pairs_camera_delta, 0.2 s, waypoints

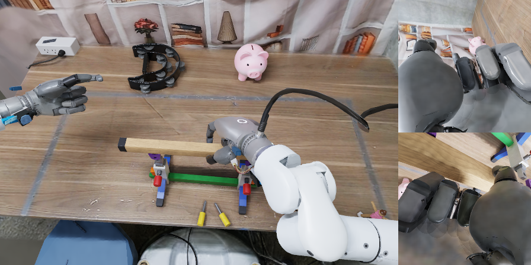R 27 45 655, -31 48 82, -10 84 -53, 26, tips -37 -147 233, -36 -183 234, -9 -140 134, 11 -142 126, 27 -153 114. L -260 -129 668, 97 -13 -21, 20 -10 97, 38, tips -43 145 229, -41 192 229, -13 148 138, 9 151 137, 24 157 119. Camera 786, 0 -53 -85

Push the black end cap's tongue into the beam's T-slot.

R: position x=+4 y=+3 z=+6 rotation rx=+0.2 ry=-1.2 rz=+0.7 grip=-26 thumb thumb_x=+0 thumb_y=+0 thumb_z=+0 index index_x=+0 index_y=+0 index_z=+0 little little_x=+0 little_y=+0 little_z=+0 | L: position x=+0 y=+0 z=+0 grip=+2 thumb thumb_x=+0 thumb_y=+0 thumb_z=+0 index index_x=+0 index_y=+0 index_z=+0
